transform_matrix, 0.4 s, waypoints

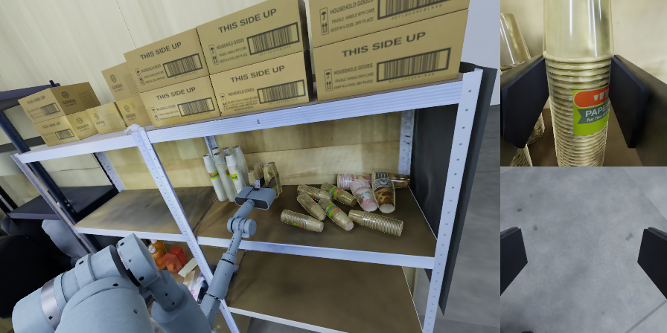R 562 -421 -287, 57 -2 -82, 0 -100 3, 88. L 652 751 122, 92 40 -1, 40 -92 -2, 43. Base. Head 54 32. Camera 145 33 613, 47 78 -41, 77 -59 -24
right matrix: 0.820 -0.001 0.572 0.562 0.015 -1.000 -0.023 -0.421 0.572 0.028 -0.820 -0.287; gripper: 0.088
left matrix: 0.014 0.398 0.917 0.652 -0.010 -0.917 0.398 0.751 1.000 -0.015 -0.009 0.122; gripper: 0.043
base: 0.000 0.000 0.000
head: 0.951 0.559

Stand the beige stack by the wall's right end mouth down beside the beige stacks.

right matrix: 0.820 0.000 0.572 0.562 0.016 -1.000 -0.023 -0.421 0.572 0.028 -0.820 -0.287; gripper: 0.087
left matrix: -0.004 0.407 0.914 0.649 0.014 -0.913 0.407 0.756 1.000 0.014 -0.002 0.120; gripper: 0.040
head: 0.949 0.559
